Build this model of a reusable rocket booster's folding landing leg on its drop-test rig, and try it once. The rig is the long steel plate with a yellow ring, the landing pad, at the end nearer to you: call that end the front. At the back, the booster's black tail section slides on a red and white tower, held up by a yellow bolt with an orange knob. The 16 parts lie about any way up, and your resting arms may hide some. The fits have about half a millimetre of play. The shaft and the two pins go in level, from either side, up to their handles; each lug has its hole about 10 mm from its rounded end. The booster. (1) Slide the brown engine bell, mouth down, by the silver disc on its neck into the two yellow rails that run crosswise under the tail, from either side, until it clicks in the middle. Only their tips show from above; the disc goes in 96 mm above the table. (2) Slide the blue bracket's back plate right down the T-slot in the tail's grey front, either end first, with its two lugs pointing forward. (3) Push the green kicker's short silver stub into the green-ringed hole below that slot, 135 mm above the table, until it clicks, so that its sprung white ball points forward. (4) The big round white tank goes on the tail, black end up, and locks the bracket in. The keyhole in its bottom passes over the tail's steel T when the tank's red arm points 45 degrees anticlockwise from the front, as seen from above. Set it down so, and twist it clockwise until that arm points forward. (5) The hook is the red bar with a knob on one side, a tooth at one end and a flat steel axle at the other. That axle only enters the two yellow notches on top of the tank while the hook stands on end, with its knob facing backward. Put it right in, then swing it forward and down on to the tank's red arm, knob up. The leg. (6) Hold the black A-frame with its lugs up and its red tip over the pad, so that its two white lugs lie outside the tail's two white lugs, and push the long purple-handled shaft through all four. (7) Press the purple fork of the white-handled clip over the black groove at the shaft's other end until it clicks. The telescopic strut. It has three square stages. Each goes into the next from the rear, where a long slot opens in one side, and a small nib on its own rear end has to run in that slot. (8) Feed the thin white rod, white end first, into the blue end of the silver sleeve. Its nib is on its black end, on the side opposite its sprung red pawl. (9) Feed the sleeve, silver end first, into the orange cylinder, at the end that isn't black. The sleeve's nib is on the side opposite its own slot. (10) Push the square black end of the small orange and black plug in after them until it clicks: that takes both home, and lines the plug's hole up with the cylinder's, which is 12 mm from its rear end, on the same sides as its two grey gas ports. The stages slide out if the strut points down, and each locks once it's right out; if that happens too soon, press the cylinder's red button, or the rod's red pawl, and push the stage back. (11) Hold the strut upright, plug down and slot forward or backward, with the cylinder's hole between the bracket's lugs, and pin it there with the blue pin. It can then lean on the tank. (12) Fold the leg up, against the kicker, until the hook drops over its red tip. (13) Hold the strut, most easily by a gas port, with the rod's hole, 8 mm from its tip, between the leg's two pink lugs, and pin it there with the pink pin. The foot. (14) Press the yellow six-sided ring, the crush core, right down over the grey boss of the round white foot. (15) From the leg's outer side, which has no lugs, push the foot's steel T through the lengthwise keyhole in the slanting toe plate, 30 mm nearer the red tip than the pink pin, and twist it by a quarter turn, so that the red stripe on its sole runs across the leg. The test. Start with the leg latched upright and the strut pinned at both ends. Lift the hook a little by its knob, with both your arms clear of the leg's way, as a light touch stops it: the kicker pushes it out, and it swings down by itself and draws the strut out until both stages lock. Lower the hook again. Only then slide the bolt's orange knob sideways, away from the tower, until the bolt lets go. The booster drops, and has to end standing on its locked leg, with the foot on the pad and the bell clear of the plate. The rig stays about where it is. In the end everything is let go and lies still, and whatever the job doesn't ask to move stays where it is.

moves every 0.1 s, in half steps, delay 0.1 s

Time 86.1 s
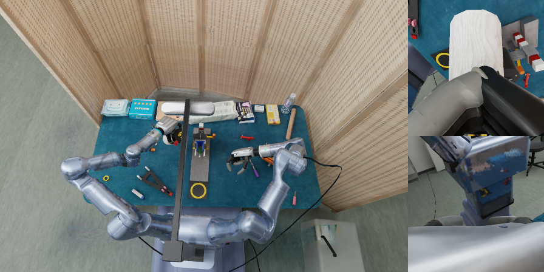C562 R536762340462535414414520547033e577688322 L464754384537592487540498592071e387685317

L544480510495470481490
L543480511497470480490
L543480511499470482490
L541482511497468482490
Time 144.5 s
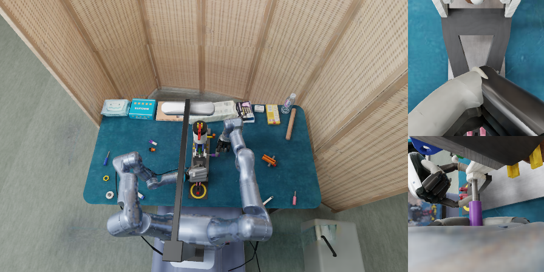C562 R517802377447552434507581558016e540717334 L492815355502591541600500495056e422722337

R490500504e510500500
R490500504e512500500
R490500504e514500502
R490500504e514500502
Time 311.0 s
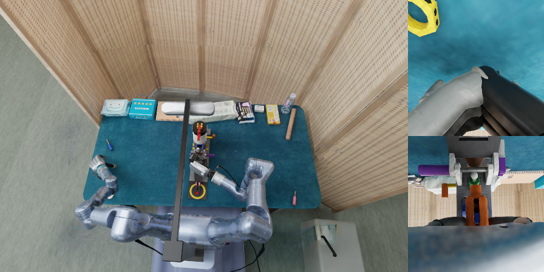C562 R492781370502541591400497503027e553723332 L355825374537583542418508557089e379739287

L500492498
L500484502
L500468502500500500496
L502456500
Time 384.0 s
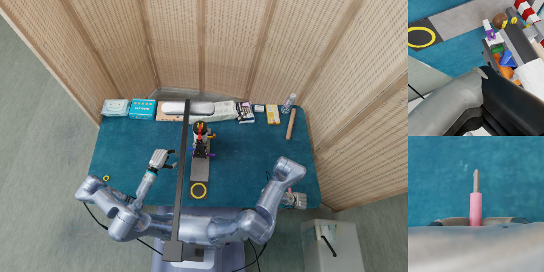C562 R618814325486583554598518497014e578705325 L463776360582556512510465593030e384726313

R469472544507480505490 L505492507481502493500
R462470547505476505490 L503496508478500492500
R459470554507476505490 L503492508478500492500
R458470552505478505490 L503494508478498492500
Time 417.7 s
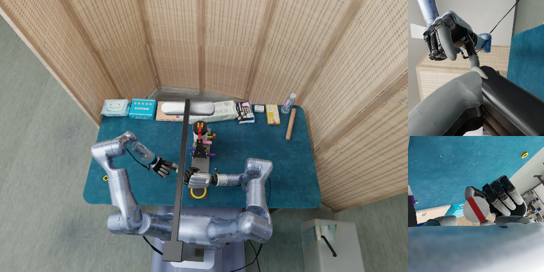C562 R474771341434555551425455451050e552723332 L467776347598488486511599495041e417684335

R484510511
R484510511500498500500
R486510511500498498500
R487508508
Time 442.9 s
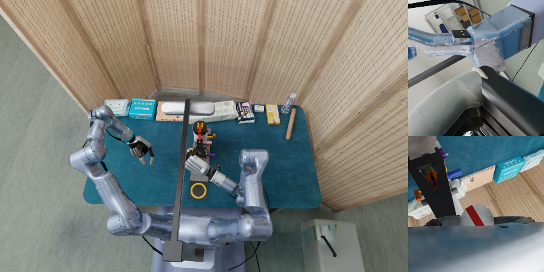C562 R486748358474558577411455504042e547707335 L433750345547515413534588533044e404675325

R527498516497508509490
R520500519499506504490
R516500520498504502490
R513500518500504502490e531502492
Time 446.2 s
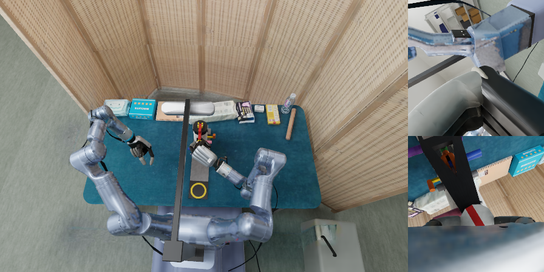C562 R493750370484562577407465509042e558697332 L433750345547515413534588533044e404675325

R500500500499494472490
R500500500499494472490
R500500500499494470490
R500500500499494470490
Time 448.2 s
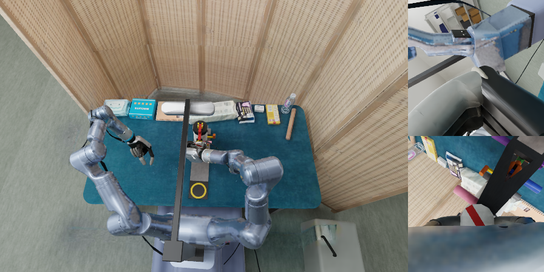C562 R492750369532559575420558488042e534650301 L433750345547515413534588533044e404675325

R502500502502492467490
R503500504503490469490
R503500504501490469490
R502502502501490469490
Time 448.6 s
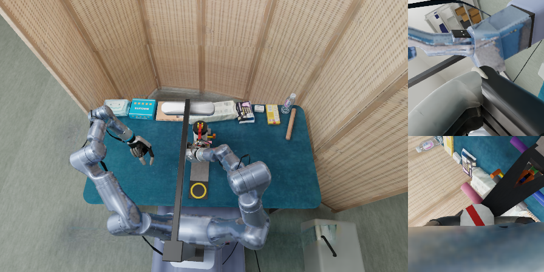C562 R492750370540552576434573485042e525650295 L433750345547515413534588533044e404675325

R500502500500490467490
R500502500500494480490
R502500500501494492490
hold
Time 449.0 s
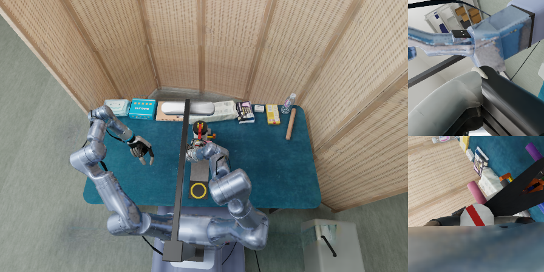C562 R492750370544545578447583482042e514652290 L433750345547515413534588533044e404675325

hold
hold
hold
R502502500500500500524
R500502500500500500524
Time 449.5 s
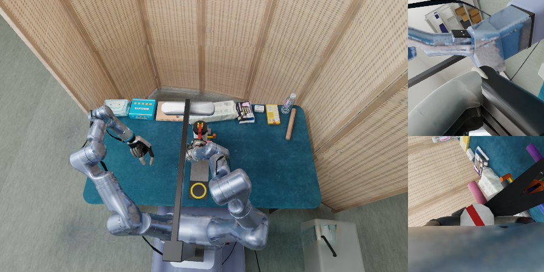C562 R492750370544545578448583482042e514652290 L433750345547515413534588533044e404675325

R500500500500502500517
R500500500500500500506
R498500500500500500505
R498500500500500500505
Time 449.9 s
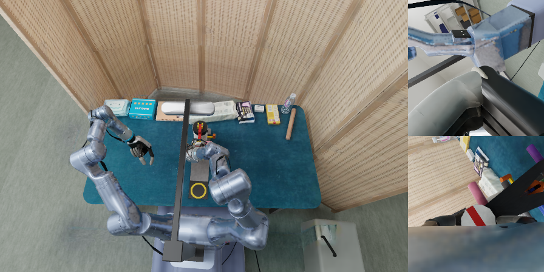C562 R493751370544545578448583482054e514652290 L433750345547515413534588533044e404675325

hold
R494494491
R491490483
R490490479
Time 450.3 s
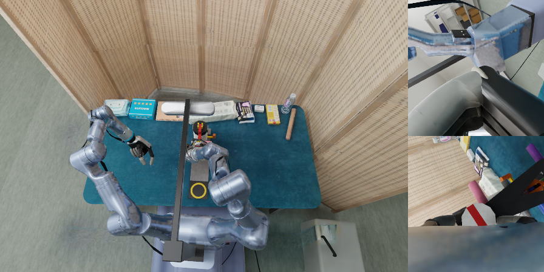C562 R491749368544545578448583482054e513652289 L433750345547515413534588533045e404675325

R493492485
R494494487
R494494487e513492494
R494494487e515490493
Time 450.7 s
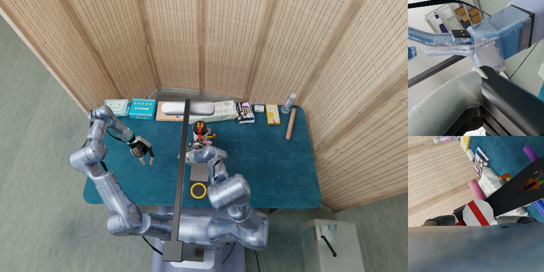C562 R490748366544545578448583482054e513651286 L433750345547515413534588533045e404675325

R492492489
R497496492
hold
hold
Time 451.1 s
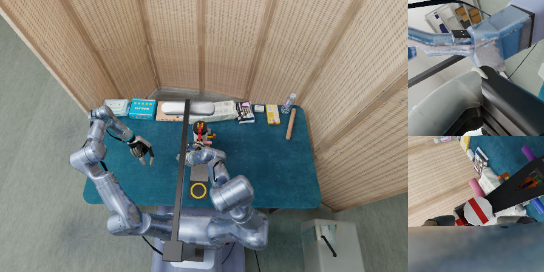C562 R489747364544545578448583482054e515650284 L433750345547515413534588533045e405675325

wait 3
R507494481497506509500 L501494526506502497500
R512486463497510517500 L503486552513504494500
R519490468498512521500 L523482561521504490500
R527498479496514523500 L540480554523504490500
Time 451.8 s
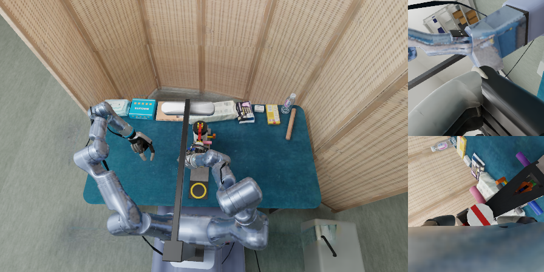C562 R491745360544549575441579483054e521647283 L434748352546519413537585537045e406677327

R534502484494516523500e587482523 L549480546522506488500
R537504489494516523496e592488526 L554480543524508488496
R537504493496514523500 L558480541525508490500
R538506495494516521500 L559482534522508488500
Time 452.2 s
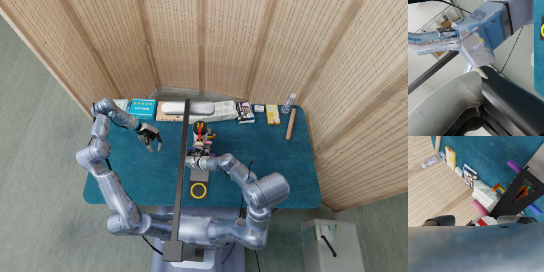C562 R497746357542558570428568486054e537644286 L443744361544529415545575549045e407676327

R539508501492518522500 L560484530522508488493
R542508509492518524500 L562484532524508488493
R538508508492516522500 L557484526522506488500
R538512508492516524493 L555486525522506488493
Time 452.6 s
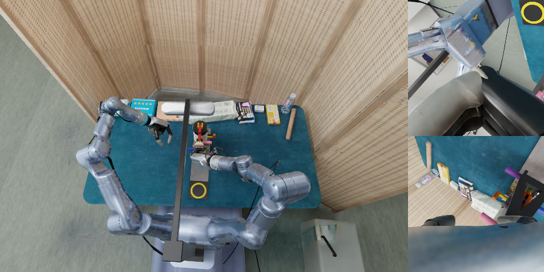C562 R505747357539567563417556492054e550645290 L455741368543540419553562558040e408673326

R542514509491516528493 L561484526526508487493
R538512508492516522500 L552486519521508490500
R538516508492516522495 L552488519523508490500
R543522505488518526495 L559488524530508487500
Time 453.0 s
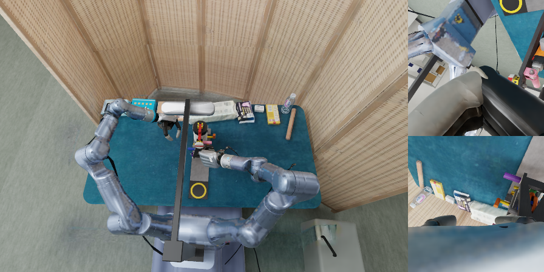C562 R513749359532577555408539498047e558648295 L466738374542552425561545565032e408671324

R537518504493514517500 L545488514518506489500
R532518509493512519495 L539492513518506489500
R534526510488518526495 L551492524528508485500
R545532525485522529493 L561488526531508482500
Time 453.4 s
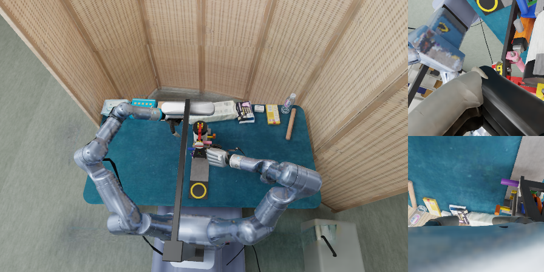C562 R519753360525584547404526505042e562652301 L475736378543560432567529568032e406671324

R540532534485520529495 L559490524532510484500
R536536544486520527500 L560488530530508485500
R531538547484522527500 L561484536529508483500
R518522531491512516500 L536490522516504489500
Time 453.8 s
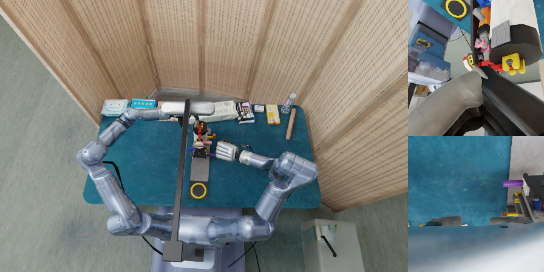C562 R527760367513593534402507518036e566662312 L487734384545570445574506567032e404675325

R511522537492510512500 L511494506503500495500
R505530552487516517500
R511528549490516514500
R500526549490512510500
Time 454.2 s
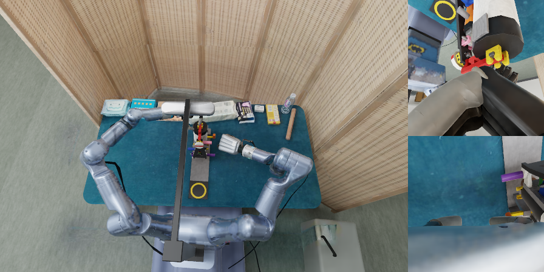C562 R530766376505597524404497530036e566671320 L490733386547571447575500566032e404678327

R494532556488514510500
R493534566490516510500
R487534563487514506500e471542533
R483532566489512504500e465538531
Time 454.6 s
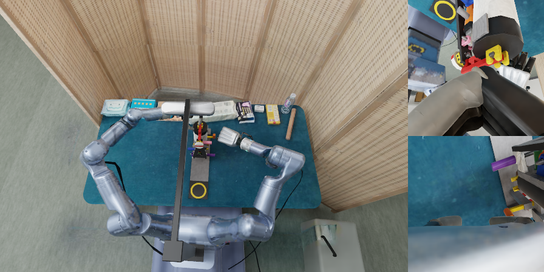C562 R528772386500599514408494539036e564678325 L490733386547571447575500566032e404678327

R479530565492512501500
R489520541496508501500
R483518540496506501500
R478522551492508499500
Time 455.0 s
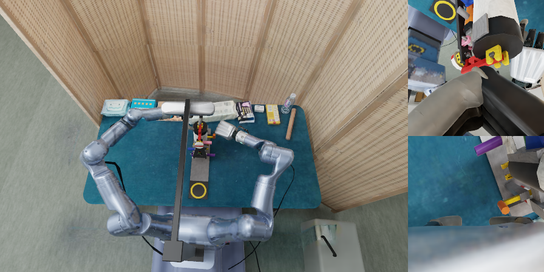C562 R525777397499600508411495546036e559685330 L490733386547571447575500566032e404678327

R477524553493508497500
R481516542498506498500
R485516533498506498500
R489512530498506498500
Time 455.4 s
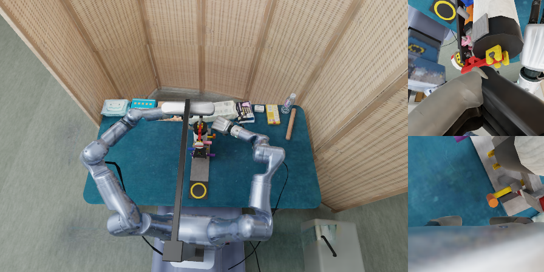C562 R521782406499600503414498551036e554691332 L490733386547571447575500566032e404678327

R490510526
R493510519498502500500
R495510515
R500508514500502498500
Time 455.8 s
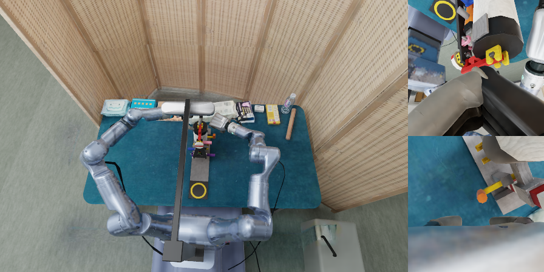C562 R518783411499600502415498553035e551695334 L490733386547571447575500566032e404678327

R500508512500504498500
R498508513
R496506513498502498500
R498504511
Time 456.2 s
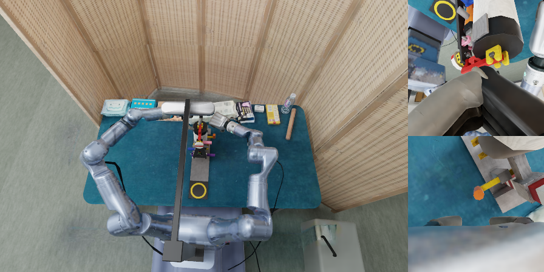C562 R518785413499600500416500555035e550697334 L490733386547571447575500566032e404678327

R501502506
hold
hold
hold
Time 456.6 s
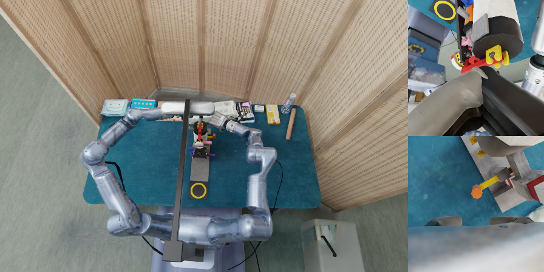C562 R518785414500600500416500555035e550698334 L490733386547571447575500566032e404678327

L507510493
L512518486
L512514486
L510510488
L508510490
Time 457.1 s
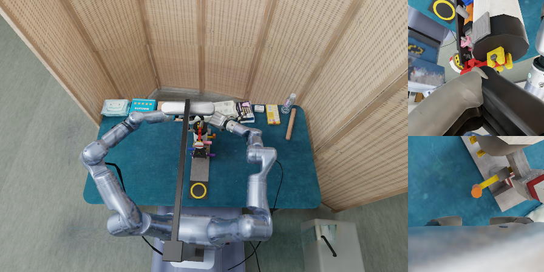C562 R518785414500600500416500555035e550698334 L491736384547571447575500566032e403679327

L508512488
L506510491
L505506493
L505506495
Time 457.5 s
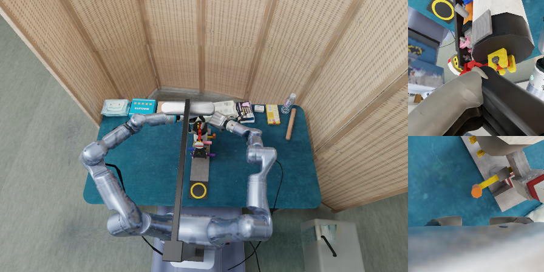C562 R518785414500600500416500555035e550698334 L493738383547571447575500566032e403680327

L507508493
L507510493
L505506495500500498471
L502502498500500498471
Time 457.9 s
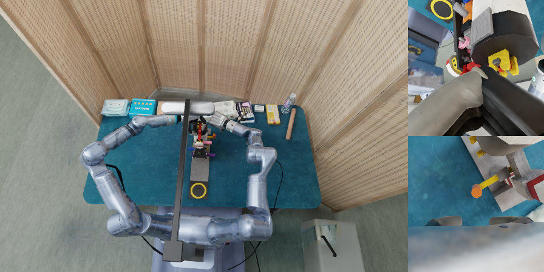C562 R518785414500600500416500555035e550698334 L494739382547571447575500566021e403680327

L500498498500500500494
L500498498500500500494
L500500500500500500494
hold
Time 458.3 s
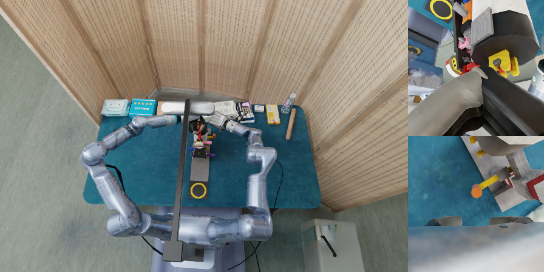C562 R518785414500600500416500555035e550698334 L494739381547571448575499566011e403681327

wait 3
L500494502488500500494
L501490504476500502494
L501490506474502503494
L499490506474502503494
L499494504484500503494
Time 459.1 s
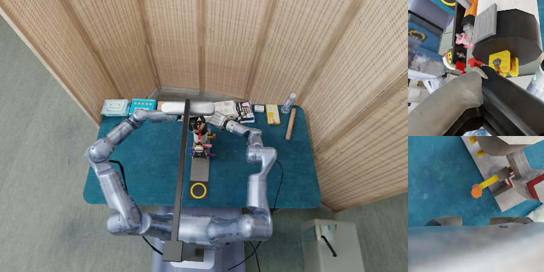C562 R518785414500600500416500555035e550698334 L494737382547559435574513566011e409679330

hold
hold
hold
hold
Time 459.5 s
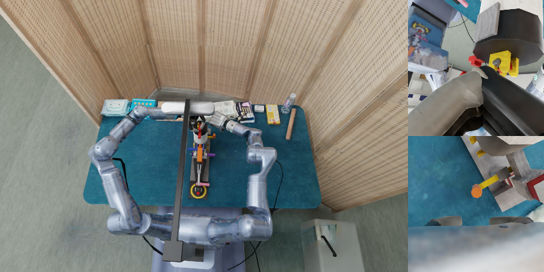C562 R518785414500600500416500555035e550698334 L494737382547559434574514565011e411679331

hold
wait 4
L500504498512502500494
L499508496522502498494
L501510494524498496494
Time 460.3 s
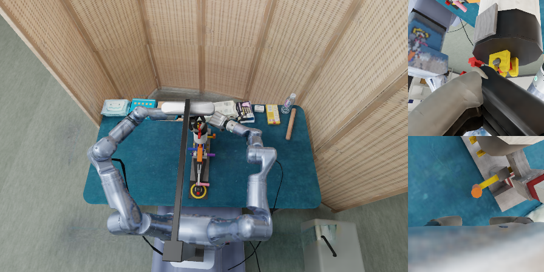C562 R518785414500600500416500555035e550698334 L494738382545563437575511565011e409679330

L503510491524498496494
L503504493514498498494
L501500496
hold
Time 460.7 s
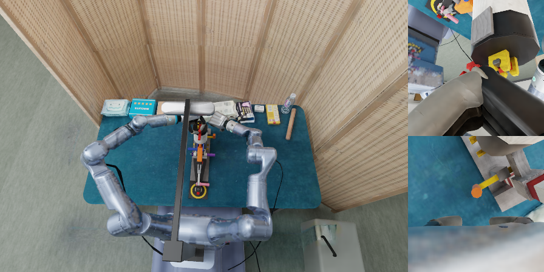C562 R518785414500600500416500555035e550698334 L494739381547570446575501567011e403680327

hold
hold
L500500500500500500525
L500500500500500500525
L500500500500500500514
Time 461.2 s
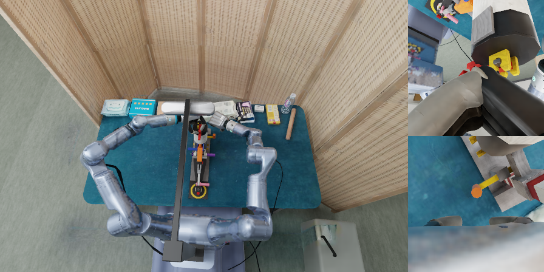C562 R518785414500600500416500555035e550698334 L494739381547570447574501567024e403680327

L500500500500500500505
hold
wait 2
L485478517
L471456533
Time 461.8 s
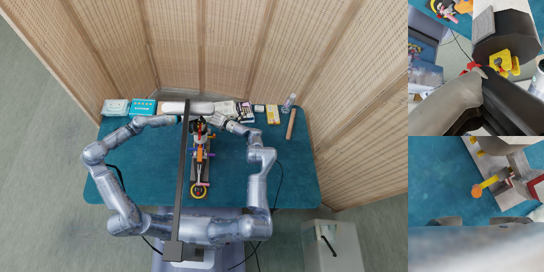C562 R518785414500600500416500555035e550698334 L494739381547570446575501566025e403680327

L477468530
L492492512
hold
hold
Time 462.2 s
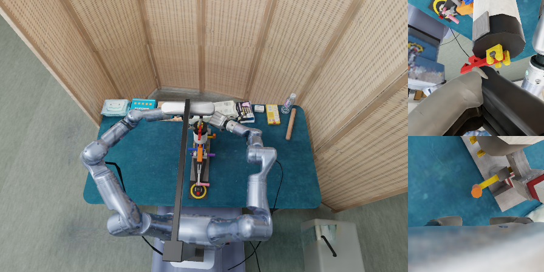C562 R518785414500600500416500555035e549698334 L490734386548570447574500567025e404679327

hold
R489512482
R478522467
R477516472
R486516488
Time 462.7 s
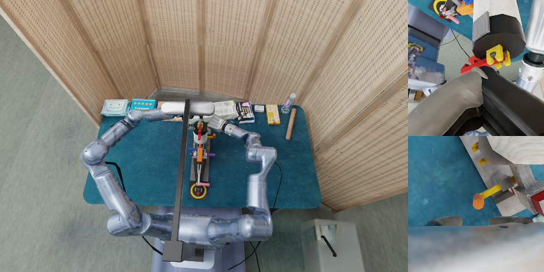C562 R516788410501600500416501554035e549697334 L490734385547570447574501567025e404679327

R493524493
R494530489
R496524490
R497514494
